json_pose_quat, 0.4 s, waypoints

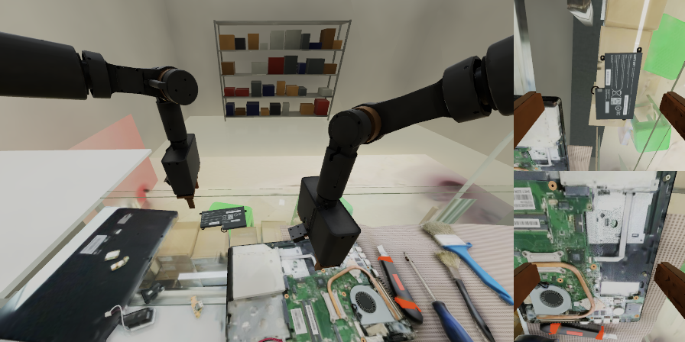R 450 -121 120, 0 0 -100, 99 12 0, 72. L 587 177 161, 0 0 -100, 99 15 0, 72. Base. Camera 224 0 485, 82 0 -57, 0 -100 -1
{"right": {"position": [0.450, -0.121, 0.120], "rotation": [0.001, 0.664, 0.748, 0.002], "gripper": 0.072}, "left": {"position": [0.587, 0.177, 0.161], "rotation": [0.001, 0.651, 0.759, 0.002], "gripper": 0.072}, "base": [0.000, 0.000, 0.000]}

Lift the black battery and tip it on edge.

{"left": {"position": [0.586, 0.177, 0.161]}, "base": [0.009, 0.001, -0.002]}
